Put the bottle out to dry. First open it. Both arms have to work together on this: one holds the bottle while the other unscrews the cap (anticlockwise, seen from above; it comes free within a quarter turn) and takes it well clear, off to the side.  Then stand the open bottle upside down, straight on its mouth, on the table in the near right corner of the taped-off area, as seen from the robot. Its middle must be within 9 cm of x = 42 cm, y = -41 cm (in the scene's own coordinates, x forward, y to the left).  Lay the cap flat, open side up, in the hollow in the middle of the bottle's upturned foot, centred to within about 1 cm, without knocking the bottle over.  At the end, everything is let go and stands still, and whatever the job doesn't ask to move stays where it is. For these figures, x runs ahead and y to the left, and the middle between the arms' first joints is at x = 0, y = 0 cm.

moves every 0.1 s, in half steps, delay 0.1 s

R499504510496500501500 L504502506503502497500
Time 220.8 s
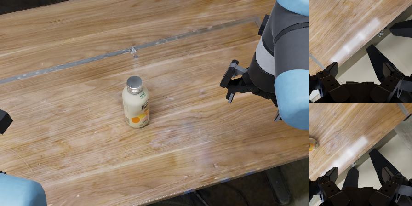C560 R548651338499600499591501458085 L431651299501600497591498458085

R496508520492500504500 L509506511506502494500
R489522545482500509500 L520514528515504486500
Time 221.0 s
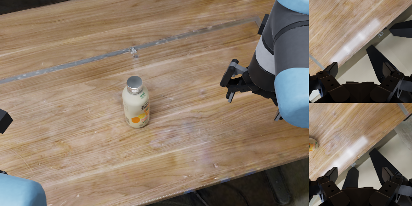C560 R547652339498600498591501458085 L431651300502600498590497457085

R484532560474500514500 L529522539523506482500
R472548588459502520500 L543532559534512474500
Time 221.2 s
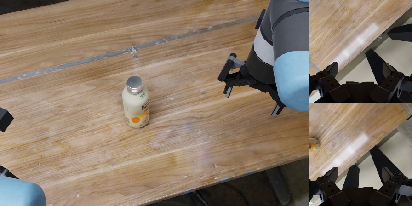C560 R546653343495600493591501458085 L433652303507600504590496456085

R466554600452502524500 L552536570541514467500
R452566611442502527500 L562542584548516459500
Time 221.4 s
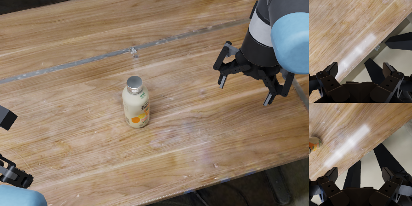C560 R544657352489597480590502457085 L437655309516598515587493452085

R446570609440500528500 L567546590551516456500
R433574598437502529500 L570550593553518455500
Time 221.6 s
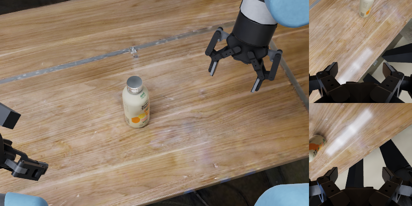C560 R540663362480591463590502456085 L443658317529591529584490446085

R429572590437502531500 L570550593553518455500
R420572574437502531500 L570548591553518455500
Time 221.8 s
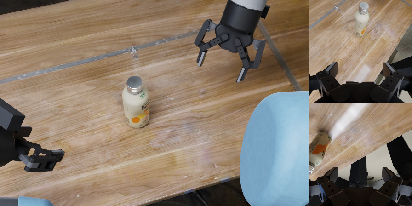C560 R534670371472579446590502456085 L450662326544579542579489439085

R417572565437500531500 L565546588548516457500
R444546534460500518500 L543534555530510472500
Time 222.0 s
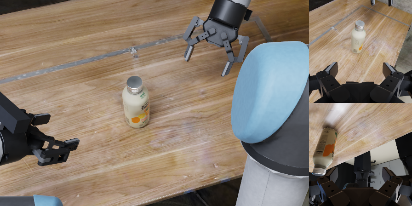C560 R527676378464564432589502455085 L456666335557564552573489433085

R439546526459500520500 L541534554530510472500
R461526510477500511500 L527522532521508482500
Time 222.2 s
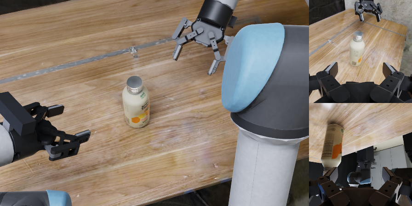C560 R521680382460552424589501454085 L460668341564552556570490429085

R434546522459502520500 L543534555530512472500
R463526511477500511500 L528518535521508482500
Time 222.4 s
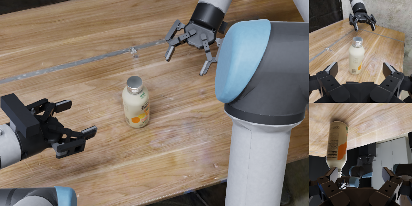C560 R517683384458542420589501454085 L464670345570542558567491426085

R437540512465500518500 L539532553530510472500
R431540504462500519500 L544528557536510470500
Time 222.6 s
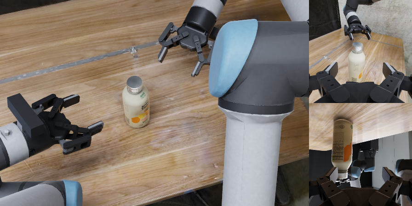C560 R512687385456532416589501454085 L467672349574532559564493424085

R417550503454502523500 L550536565538512469500
R429542499462502519500 L542528552530510474500
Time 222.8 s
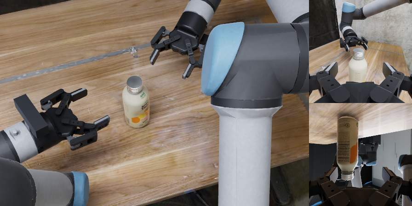C560 R505690386454518413588501453085 L471675355578516560561496421085

R453528497475500511500 L527518532518508483500
R468520495483500507500 L520516522513506487500
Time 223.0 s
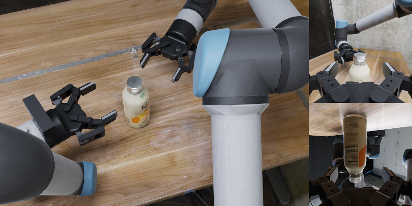C560 R499694386453506412588501453085 L474677360581505558559499419085

R487510496492500504500 L510508508504502495500
R492506497 L505508504
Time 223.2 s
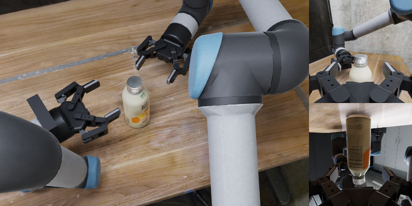C560 R497695386453501412588500453085 L475677362582500557557500418085

R496502499 L503504499
R497502497 L503504499
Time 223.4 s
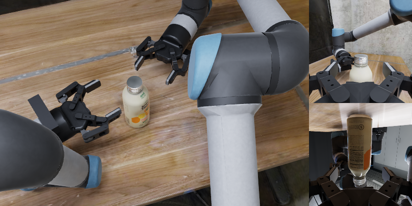C560 R497695386452501412588501452085 L476678362582500558558500418085

R499502497
R499504497
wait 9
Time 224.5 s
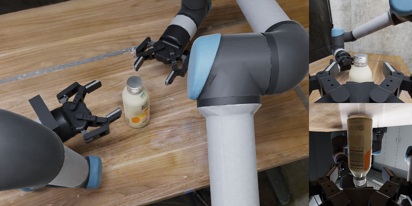C560 R497696386453500412588500453085 L476678362582500557557500418085

R492506487 L509504510500504500500
R484512471 L519506519500508500500
R469516447 L537510534500516500474
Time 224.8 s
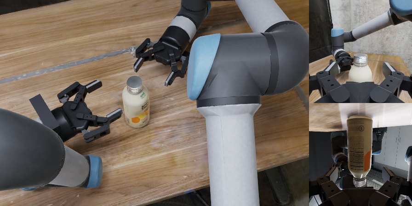C560 R496697384453500412588500453085 L477679363583500556556500417085

R463514435 L548510539500520500474
R461506434 L554508535502520501477
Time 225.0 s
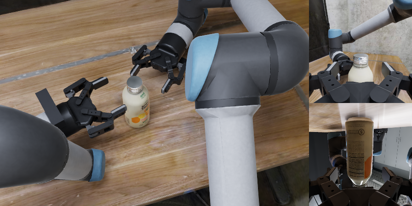C560 R493699379453499412588500453085 L480680366585500552552499415074

R465500440 L550502527502518501493
R476496458 L537500517502512501500
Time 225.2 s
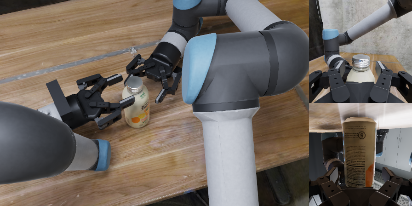C560 R490700373453499412588500453085 L485680369589500546546500411059

R484494471 L525498513500508500500
R493494489 L511500506
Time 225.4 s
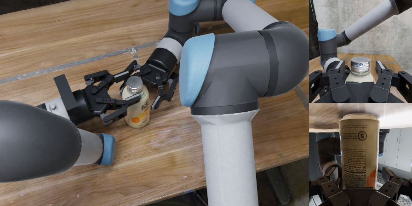C560 R487700369453499412588500453085 L488680370590500543543500410059

R495492496 L505498504
R498494499502500501460 L501498503500502500460
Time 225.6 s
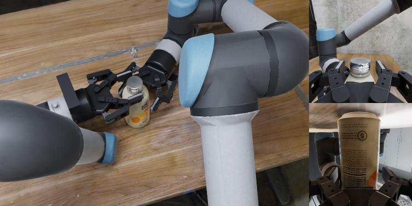C560 R487700368453499412588500453085 L489680371591500542542500409059

R498494499502500501460 L501498503502500501460
R500494500503500499460 L501498503502500501460
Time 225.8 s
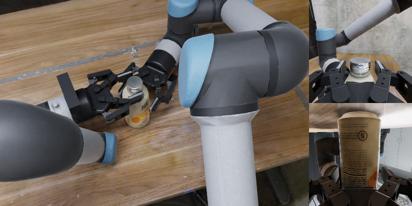C560 R487700368453499412588500453074 L490680371591500542542499409048

R499494502503500499460 L500498500502500501460
R499494502502500501460 L499498502500500500465
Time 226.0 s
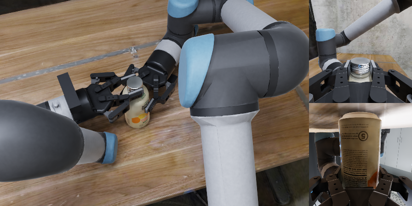C560 R487700368453499412588500453063 L490680371591500542542500409035

R499492502502500501460 L499498502500500500465
R499492502500500500460 L499498502500500500465
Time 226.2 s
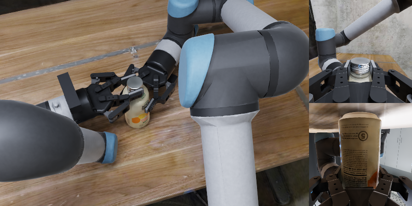C560 R487700368453500412588500453063 L490680371591500542542500409035

R499494502
R499494502
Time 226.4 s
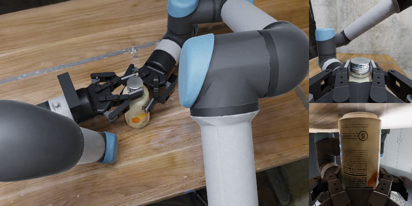C560 R487700368453499412588500453063 L490680371591500542542500409035

R499494502
R499494502
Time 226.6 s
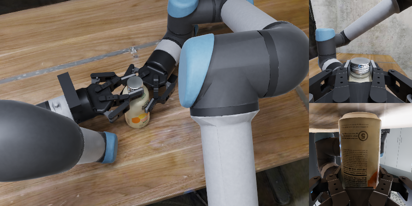C560 R487700368453499412588500453063 L490680371591500542542500409035

R499494502
R499494502
R500494500
R500494500
R500494500
R500494500
R500494500500502500490 L497500501500494500490
R499496502500506500490 L497500501500490500490
R499496502500514500490 L499500502500476500490
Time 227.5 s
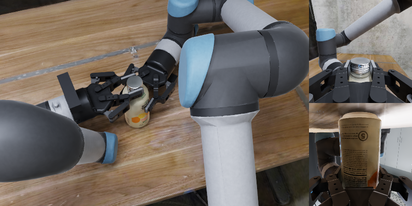C560 R486700368452499412588500452063 L490680371590500543543500410035

R499496502502522501490 L499500502500466500490
R499496502502530501490 L499500502500454500490
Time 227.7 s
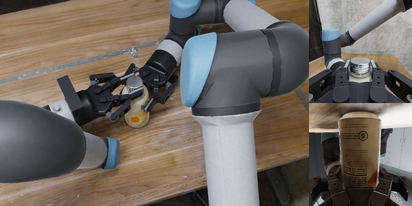C560 R486700368448499415585500448063 L490680371586500550550500414035

R499496504500534500490 L499502502500450500490
R499496504500534500490 L499502502498446499490
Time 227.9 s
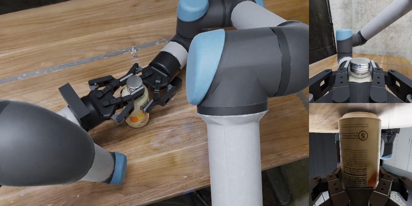C560 R486699368440500420580500440063 L489680371578500563563500422035

R499496504500534500490 L499502502498446499490
R499496504502536501490 L499502502498446499490
